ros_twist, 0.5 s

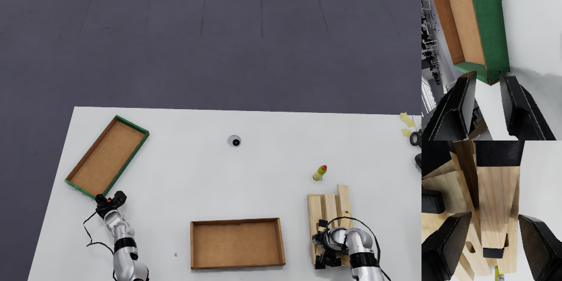R 213 -306 62, 10 -3 -99, 23 97 -1, 47. L 361 449 38, 60 56 -57, -41 -40 -82, 23. Camera 42 37 1137, 45 2 -89, 1 -100 -2

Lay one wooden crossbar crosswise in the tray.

right_twist: {linear: {x: 0.001, y: 0.000, z: 0.002}, angular: {x: 0.00, y: 0.00, z: -0.01}}
right_gripper: {position: 0.000}
left_twist: {linear: {x: 0.001, y: 0.001, z: -0.017}, angular: {x: 0.00, y: 0.00, z: 0.00}}
left_gripper: {position: 0.024}
